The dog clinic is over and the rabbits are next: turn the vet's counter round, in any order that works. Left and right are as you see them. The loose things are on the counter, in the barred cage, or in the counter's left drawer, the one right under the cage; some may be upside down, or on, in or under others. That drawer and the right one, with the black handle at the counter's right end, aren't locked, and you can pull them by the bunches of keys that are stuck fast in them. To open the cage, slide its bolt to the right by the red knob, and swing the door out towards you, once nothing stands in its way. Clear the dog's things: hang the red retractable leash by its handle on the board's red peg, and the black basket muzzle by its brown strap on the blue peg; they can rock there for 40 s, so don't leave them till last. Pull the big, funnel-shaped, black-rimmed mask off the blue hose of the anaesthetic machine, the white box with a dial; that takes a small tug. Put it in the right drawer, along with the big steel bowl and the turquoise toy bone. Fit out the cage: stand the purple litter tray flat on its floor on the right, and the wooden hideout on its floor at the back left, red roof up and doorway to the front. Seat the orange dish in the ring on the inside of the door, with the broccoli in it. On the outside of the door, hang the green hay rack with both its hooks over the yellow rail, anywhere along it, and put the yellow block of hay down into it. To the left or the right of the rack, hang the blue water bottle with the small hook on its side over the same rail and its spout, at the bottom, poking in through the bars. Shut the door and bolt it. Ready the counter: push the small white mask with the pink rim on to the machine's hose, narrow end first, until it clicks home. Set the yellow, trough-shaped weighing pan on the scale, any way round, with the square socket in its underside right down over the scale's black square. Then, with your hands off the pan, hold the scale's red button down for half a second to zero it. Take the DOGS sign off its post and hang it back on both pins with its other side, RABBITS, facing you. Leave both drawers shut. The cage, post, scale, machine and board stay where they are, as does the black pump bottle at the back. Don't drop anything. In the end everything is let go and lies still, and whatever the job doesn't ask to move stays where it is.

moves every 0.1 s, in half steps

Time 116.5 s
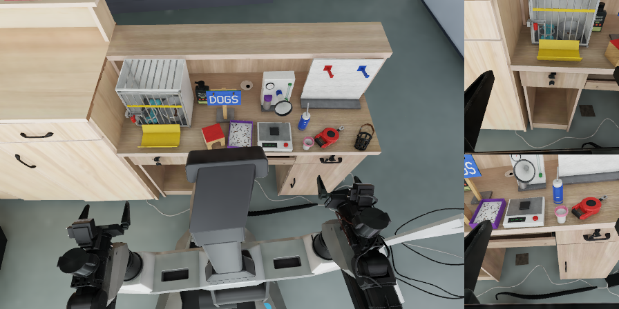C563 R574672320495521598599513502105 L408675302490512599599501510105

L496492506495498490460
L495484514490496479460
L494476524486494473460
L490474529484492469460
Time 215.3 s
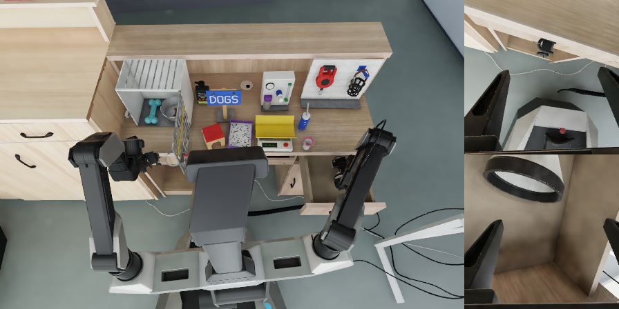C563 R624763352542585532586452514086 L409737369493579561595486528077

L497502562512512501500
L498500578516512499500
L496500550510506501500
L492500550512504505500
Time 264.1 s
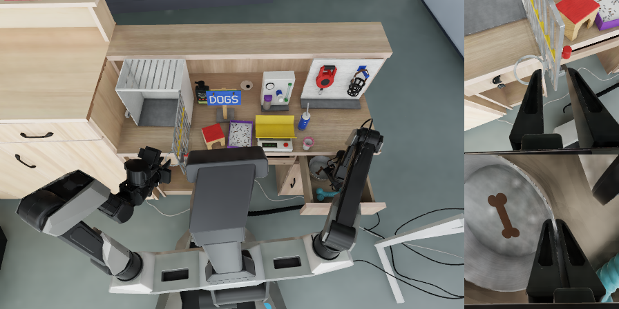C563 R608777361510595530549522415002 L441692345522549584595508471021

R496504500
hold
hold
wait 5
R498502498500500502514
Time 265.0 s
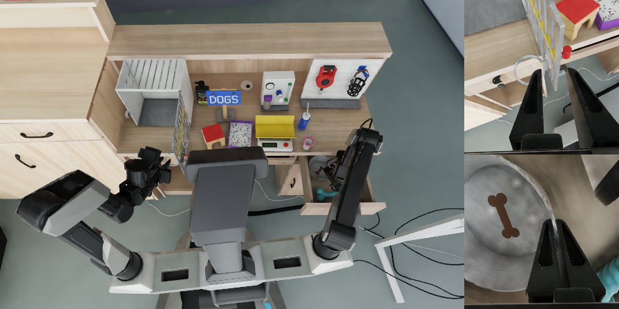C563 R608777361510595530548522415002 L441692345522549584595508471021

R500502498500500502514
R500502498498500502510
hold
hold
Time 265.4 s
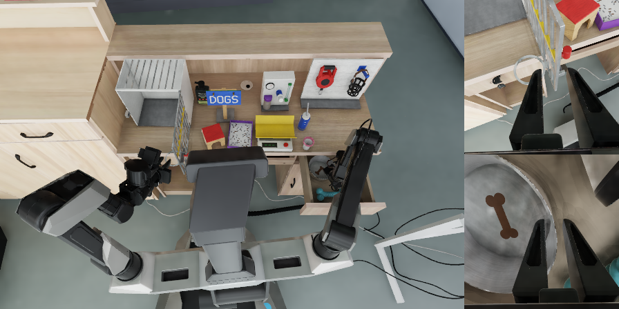C563 R608778361510595530548522415015 L441692345522549584595508471021

hold
hold
R497470490
R493442481
R500422472504494496500
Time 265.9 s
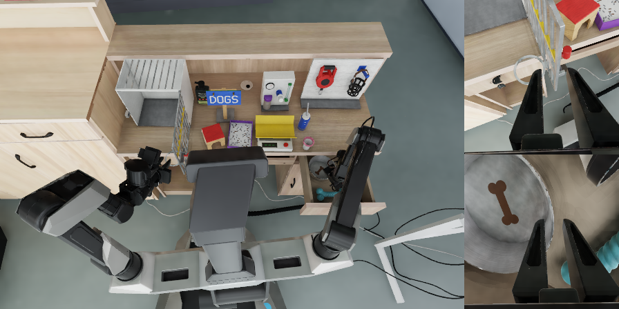C563 R606772358509595529549521416015 L441692345522549584595508471021

R511414465507488493500
R526432452509478491485
R536448449511470487485
R545464439509472487500
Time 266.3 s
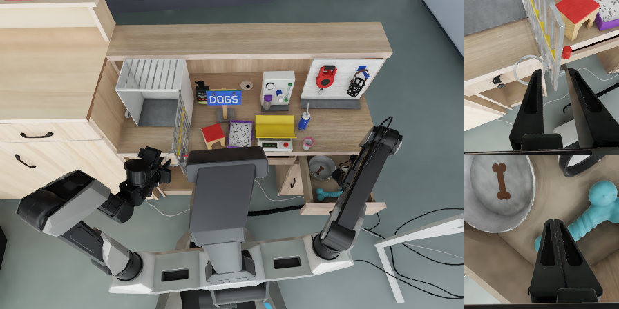C563 R610760350509592537568522430000 L441692345522549584595508471021

R541474435507472487500
R543476437511472487500
R539478437513472489500
R540480433511476489500
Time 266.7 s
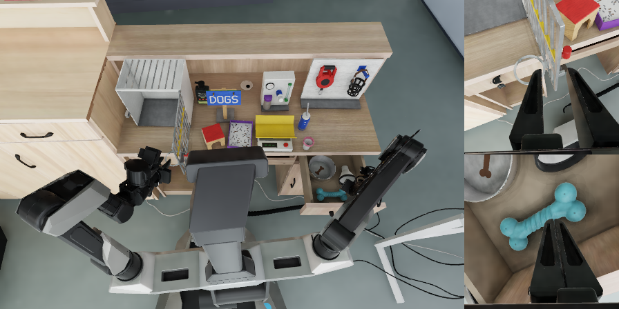C563 R617755339506588548586520452000 L441692345522549584595508471021

R540480433513476489500
R539480437515476489500
R539480435513476489500
R539482439513478491500
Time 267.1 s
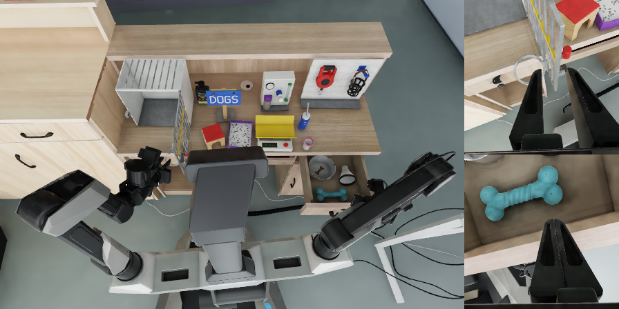C563 R622751328499582557596518477000 L441692345522549584595508471021

R545478445515480489500
R544486447515480485500
R542494449515480483500
R532528456513488483500
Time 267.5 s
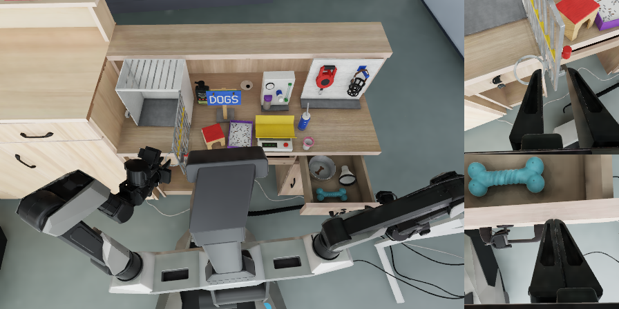C563 R629749319497575566600507496000 L441692345522549584595508471021

R523556464513494483500
R506560472511496489500
R495568484
R495576494
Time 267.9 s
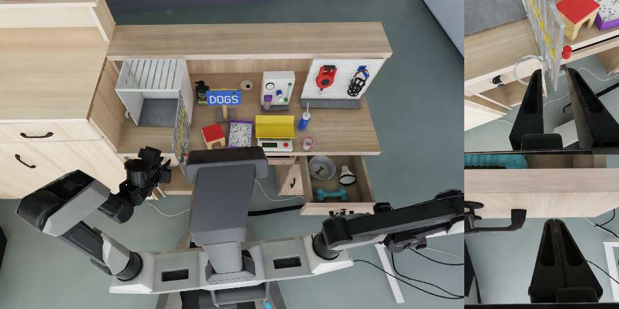C563 R632760315502571571600499499000 L441692345522549584595508471021

R492556499
R488532519
R495516540
R495508562
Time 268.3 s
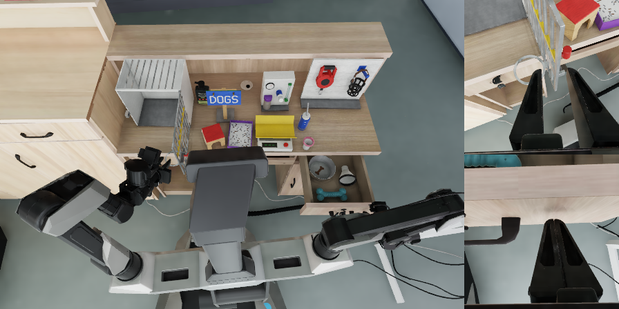C563 R633765319503571570600500496000 L441692345522549584595508471021

R490506571
R487500559502492500500
R487500563502490500500
R494500570
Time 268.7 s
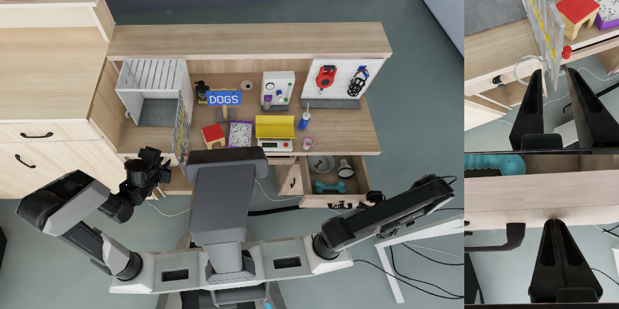C563 R631767330501572569600503496000 L441692345522549584595508471021

R495498562502494496500
R495496568504490494500
R498496574
R499496564502494496500
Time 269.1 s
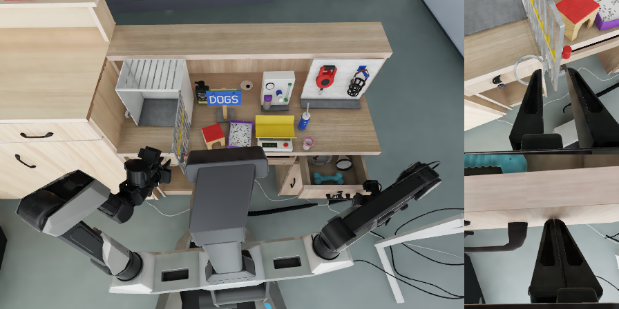C563 R631767341500573569600503497000 L441692345522549584595508471021

R498492572504492494500
R502494576
R501492566504494496500
R500490572504494494500
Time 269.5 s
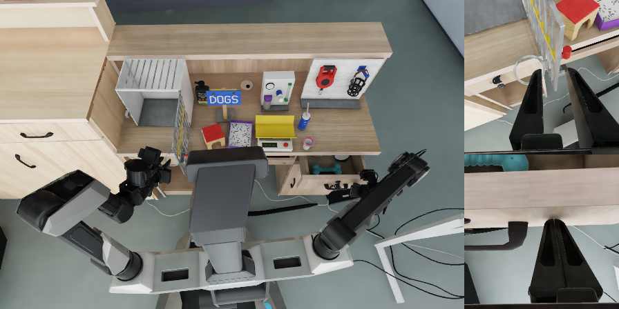C563 R631767352500573569600503497000 L441692345522549584595508471021

R502492576
R501492568504494494500
R498488574506494495500
R500490578504496498500
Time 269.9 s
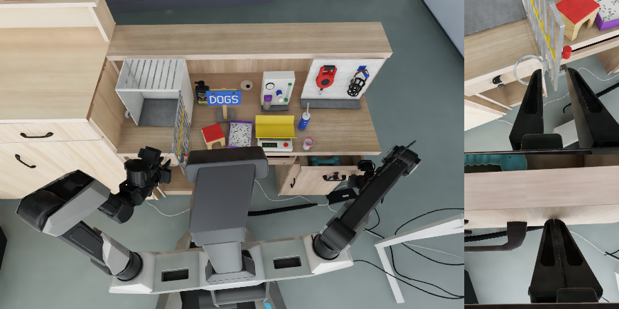C563 R631768362500573568600503497000 L441692345522549584595508471021

R499490568504494496500
R501486568506494495500
R501488562504498496500
R501490558504498496500
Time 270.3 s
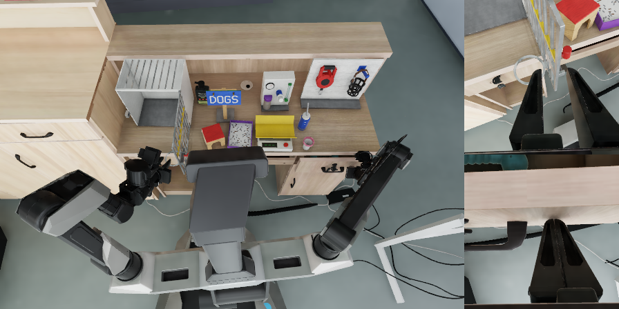C563 R631768372500573568600503498000 L441692345522549584595508471021

R500490544506496496500
R501490536506498496500
R501492532
R501492534
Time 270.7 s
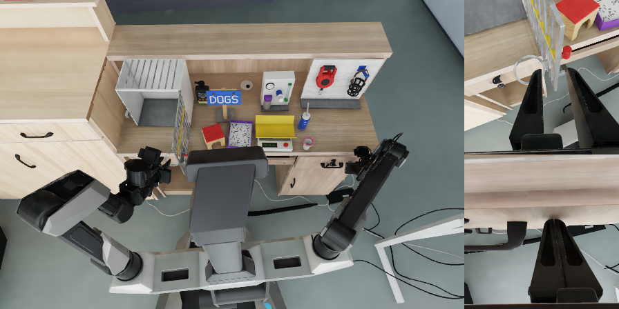C563 R631768377500572569600502498000 L441692345522549584595508471021

R499492532
R500492524
R500492522
R500492524
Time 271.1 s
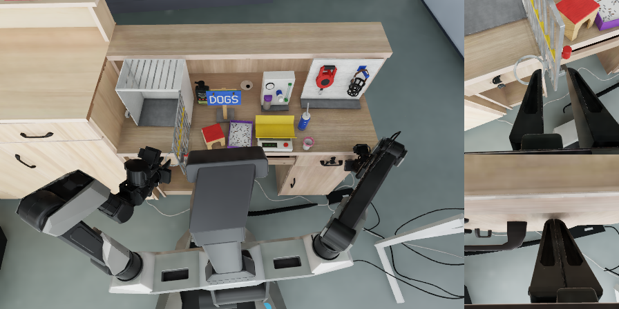C563 R631768380500572569600502498000 L441692345522549584595508471021

R502492528
R500492526
R500492520
R501492514
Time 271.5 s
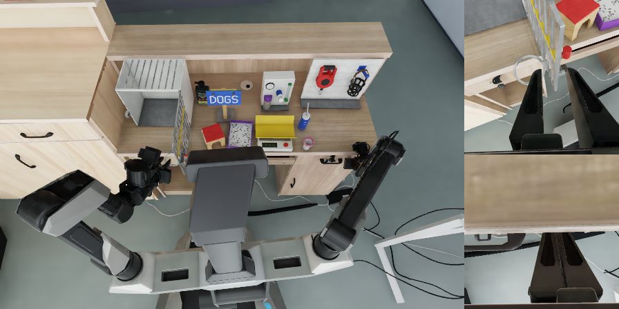C563 R631768382500572569600502498000 L441692345522549584595508471021

R501492512
R501492510
R501492512
R501492510
R501492508
R502494506
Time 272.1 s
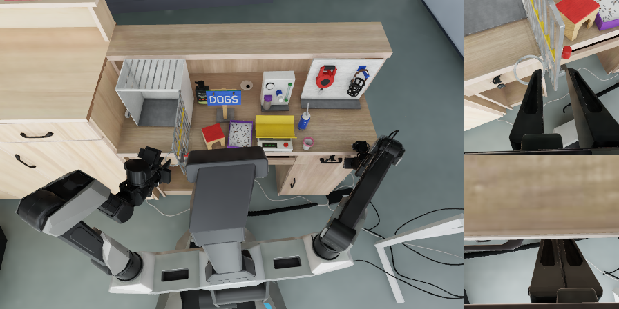C563 R631767383500572569600501498000 L441692345522549584595508471021

R502494504
R500496504
R500496504
hold
R500498504
R501498508
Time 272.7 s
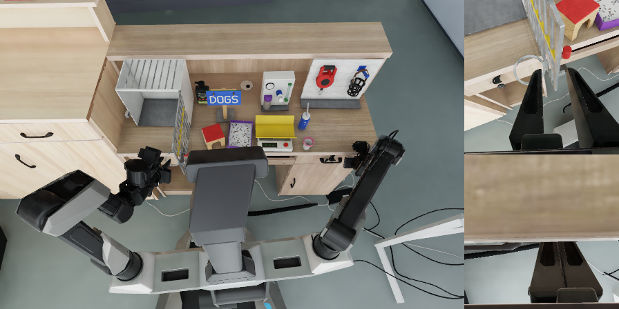C563 R631767383500572570600501498000 L441692345522549584595508471021

R501498508
R499498508
R500498506
R500498506
R499498508
R499498508
R500498506
R500498506
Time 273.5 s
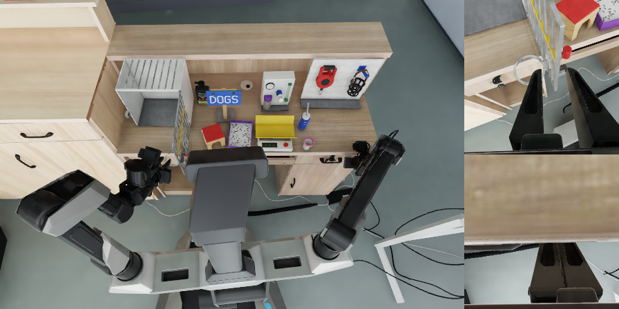C563 R631767383500572569600502498000 L441692345522549584595508471021

R501488488 L522512496496488498540
R500478470 L545522490495478494540
R502474456 L569534490493482491540
R504482444494502502500 L573540496493480491540
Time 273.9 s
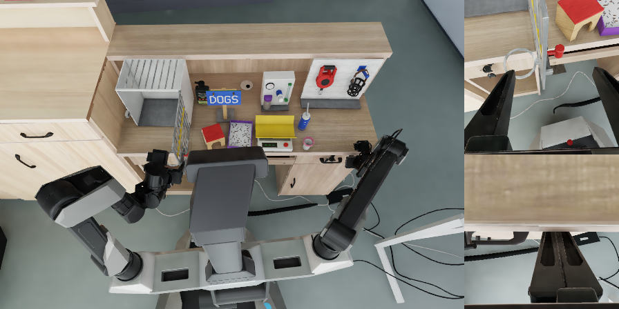C563 R630761381500569573600499501000 L448696344510551586599501488076

R503496444492504503500 L560534499494484496534
R501504462494504504500 L560534507496486498517
R500512474494504504500 L559538517498480496500
R498516480492502503500 L563542521496480496500
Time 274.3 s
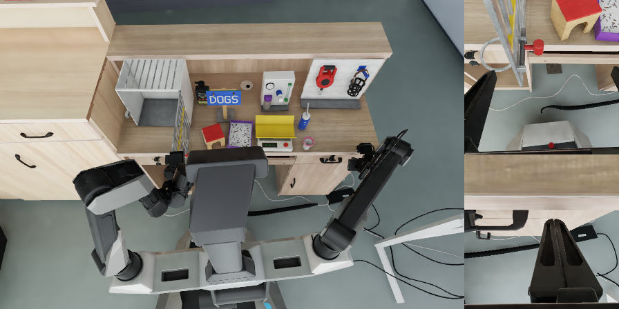C563 R631759378501569573600498501000 L459703346499553585600496503101

R498516480492502505500 L558544529498484500500
R498516480492504505500 L553540538500484502500
R498518480492504505500 L549542542500484502500
R499514484496502504500 L546540548502486502500
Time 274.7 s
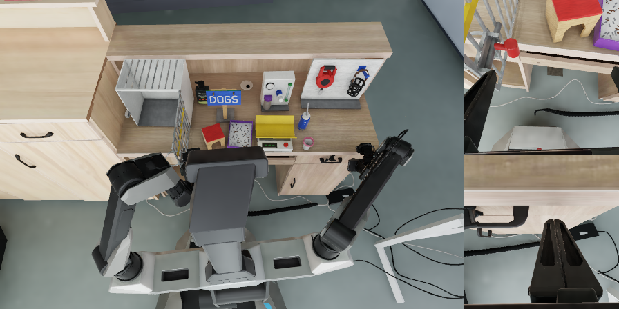C563 R631759377500570572600500500000 L468711354489553584599497515101

R499508490 L542538554502486502500
R499506492 L538540555502486502500
R498504498 L523524534502492502500
L521524536502490502500
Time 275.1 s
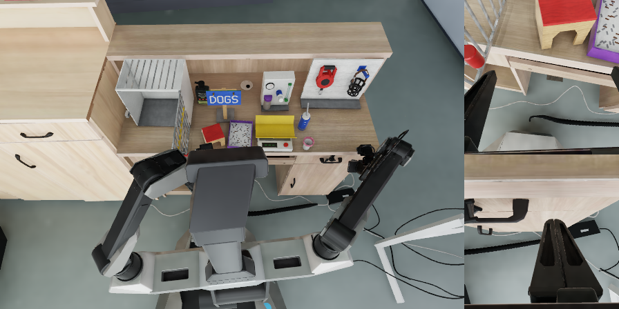C563 R631760376500570571600500500000 L475717362482553583598498522101

L525526542502488502500
L528528546502490502500
L519526534502492502500
L518518528502492500500
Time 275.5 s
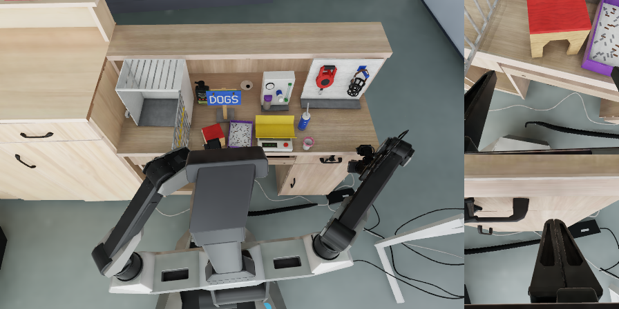C563 R631760376500571571600500500000 L479721368477552583596499527101

L514514523502492502500
L512512521502494502500
L509510517
L507510515500496500500
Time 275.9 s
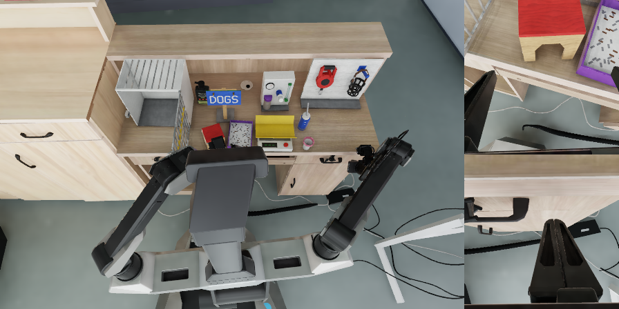C563 R631760376500571571600501500000 L482724372474551582595499531101

L505508512
L505508512502496502500
L505508512
L505506508
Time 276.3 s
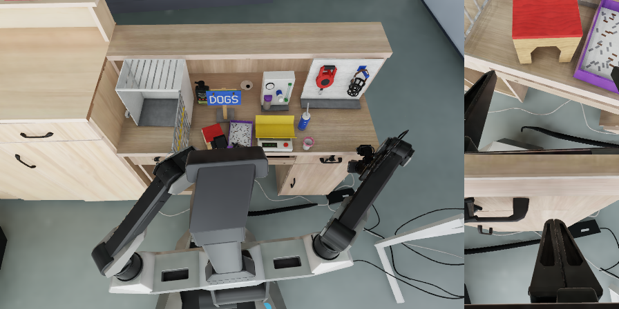C563 R631760376500571571600501500000 L483725374472551582594500533101

L502502504
hold
hold
hold
L488516525500498502500
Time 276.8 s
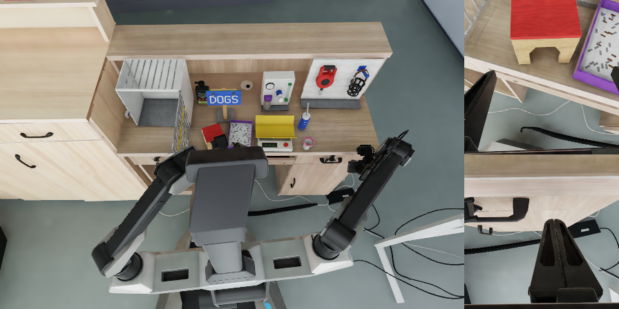C563 R631760376500571571600501500000 L483726375472550582594500533101

L478534548
L479530540
L479530538
L484528545500500502500
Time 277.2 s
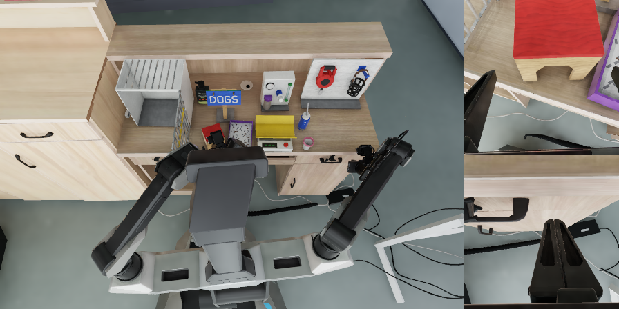C563 R631760376500571571600501500000 L479732384470550581594502534101

L489522539
L485522533
L489520531
L494512522
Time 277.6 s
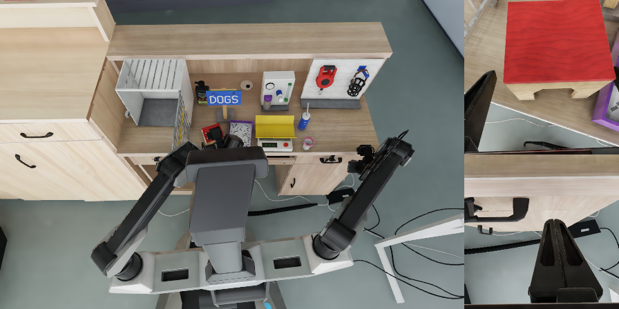C563 R631760376500571571600501500000 L476736390469550581594502535101

L497506510500500498460
L502500502500500498460
L504498500500500498460
L504498502502500500460
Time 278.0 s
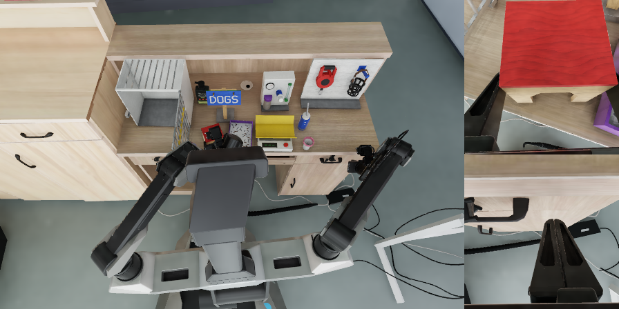C563 R631760376500571571600501500000 L476736391469550581594502535080

L504498502502502500460
L502498500500502500460
L500474500
L500452498
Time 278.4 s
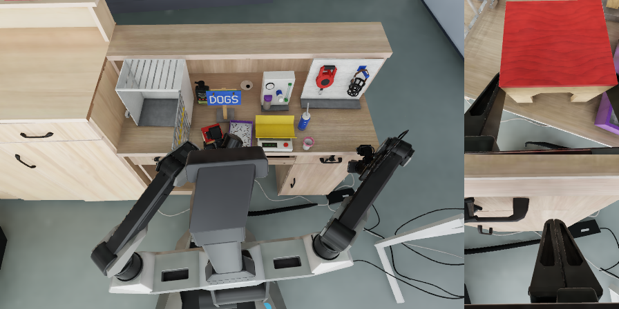C563 R631760376500571571600501500000 L476735390469551580594503534080

L502456502
L504476504
L500496500
L500502500
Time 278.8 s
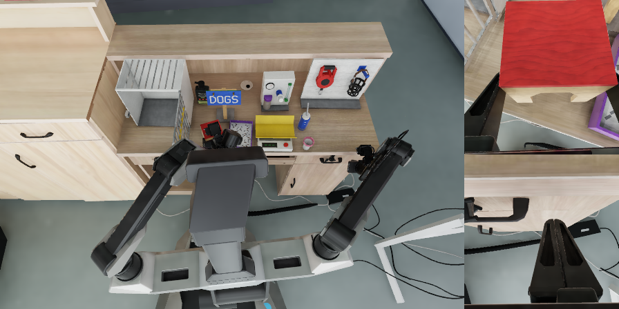C563 R631760376500571571600501500000 L476730391469550581594502534080

hold
hold
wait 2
L499466508500506498490
L499434514498512496490
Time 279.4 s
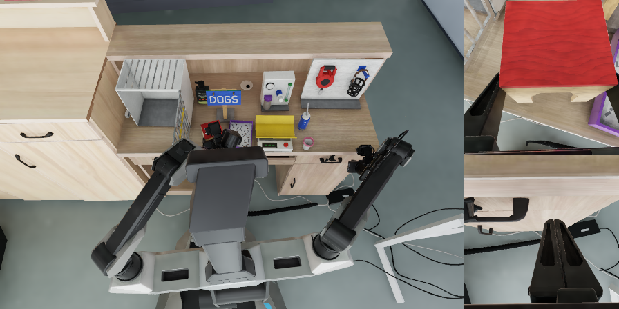C563 R631760376500571571600501500000 L477728391472552581595503531080

L496396520500516494490
L490382521500520494490
L485380515502520496490
L481382509502520498490
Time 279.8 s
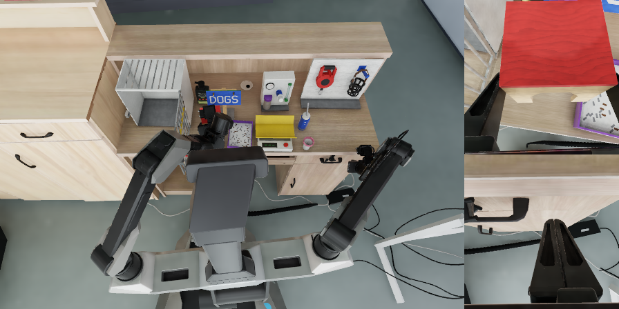C563 R631760376500571571600501500000 L476706394487552584599499516080

L480384498504522498490
L476384496506522496490
L465386491506518496490
L455390488508516499490
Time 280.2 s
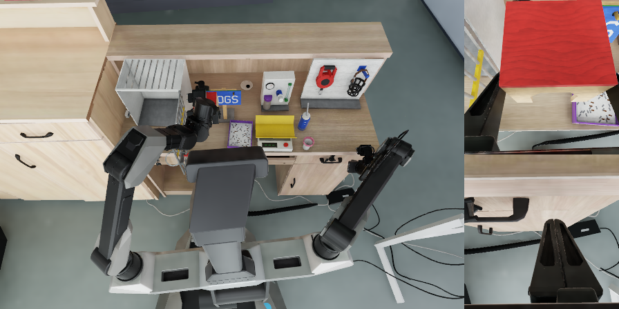C563 R631760376500571571600501500000 L472684393501549587600498500080

L433406487506508500490
L415422485504500500490
L413450489502492500490
L418470491502488500490
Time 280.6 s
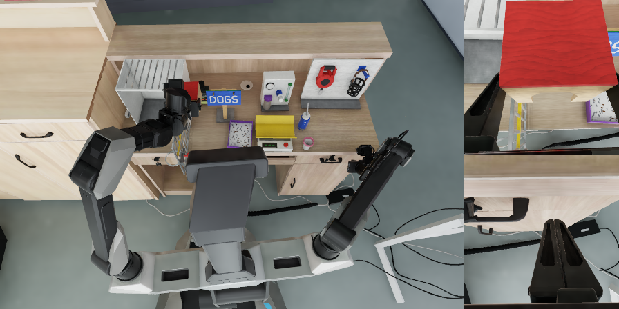C563 R631760376500571571600501500000 L456670391500547588600497501080

L424482492500488500490
L452492496498492500490
L450496496500490500490
L438504495500486500490
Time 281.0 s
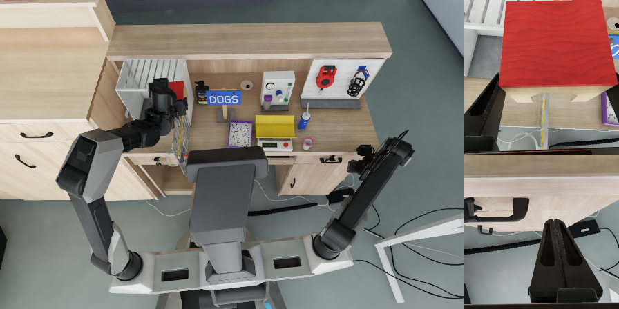C563 R631760376500571571600501500000 L445669390494548588600498508080

L426506494498482500490
L424520500500482500490
L430534500500484500490
L434546499498484502490
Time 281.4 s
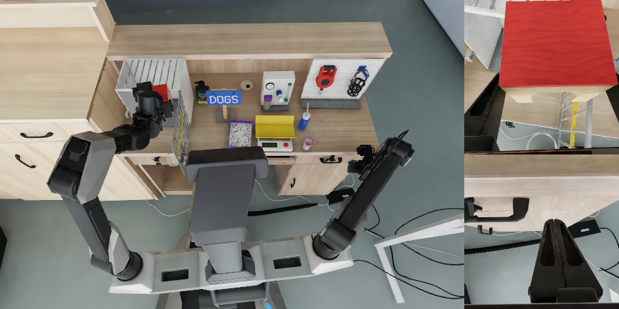C563 R631760376500571571600501500000 L431674389484548586598498519080

L448556502500486502490
L459566505502490502490
L461574505500492502490
L462578501498492504490
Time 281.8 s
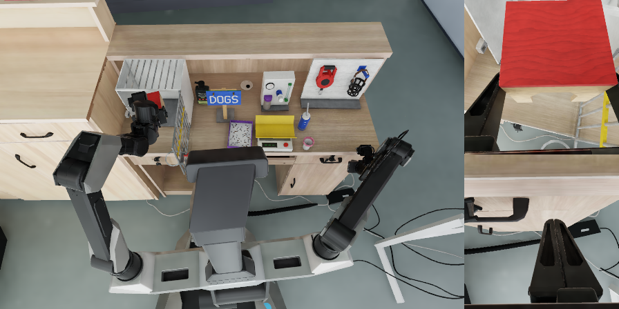C563 R631760376500571571600501500000 L423685390477547586596498526080

L466576499498494504490
L468574499
L478548500
L478548500
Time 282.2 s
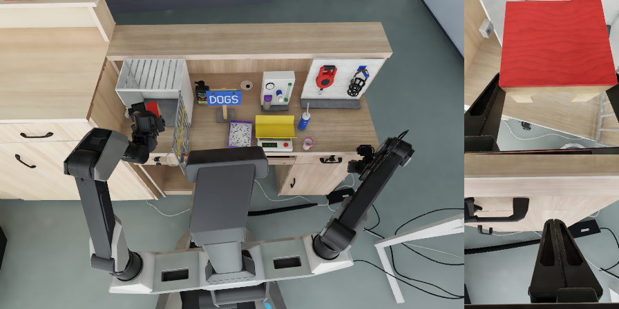C563 R631760376500571571600501500000 L418697390475547585596500528080

L476554504504502502490
L468570501
L476556496
L480550498500504502490
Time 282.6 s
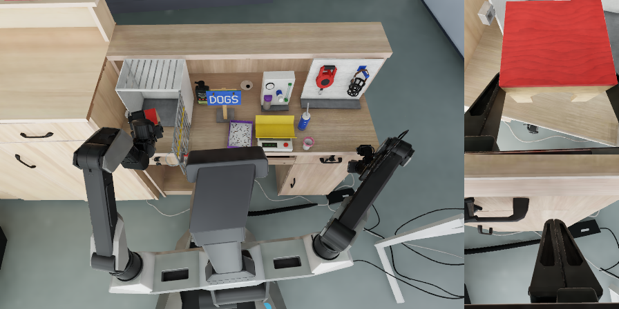C563 R631760376500571571600501500000 L414708391476546586596501527080

L480548504506510500490
L472564500500508500490
L476558496496504502490
L484540499500506502490
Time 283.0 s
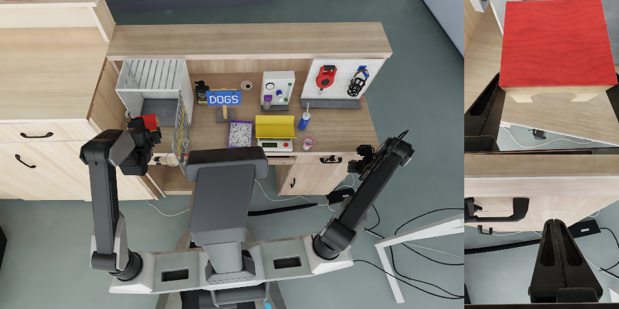C563 R631760376500571571600501500000 L410718391481545587598500521080

L488530501504508502490
L486530499502506502490
L488528497
L492522497502504500490
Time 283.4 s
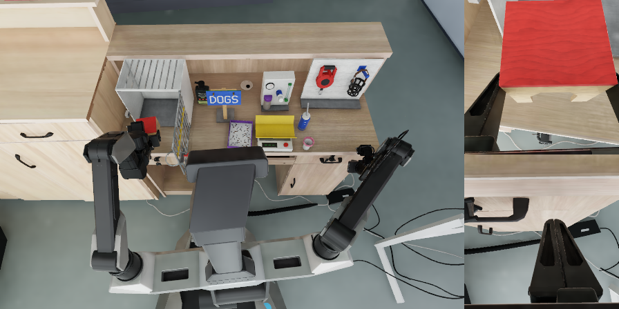C563 R631760376500571571600501500000 L409723392484544589599501517080

L492514499
L492516497500504500490
L492514499
L492514499502502502490
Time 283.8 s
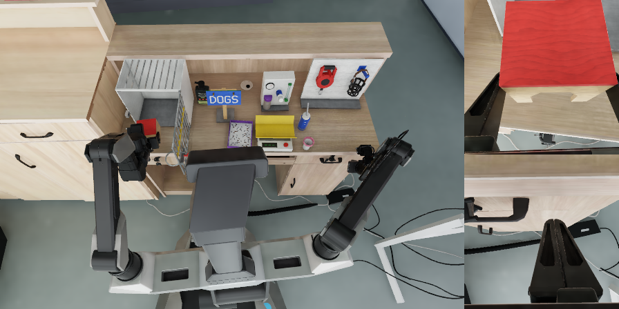C563 R631760376500571571600501500000 L408726391487543589599501515080

L494510500
L498506500
hold
hold
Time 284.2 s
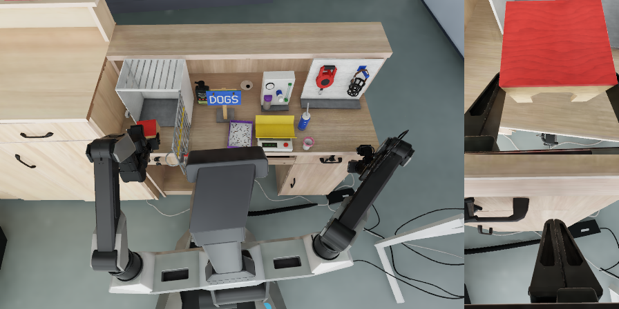C563 R631760376500571571600501500000 L407727391487543589599501514080

hold
L496500524
L494504550
L493506566
L493504568
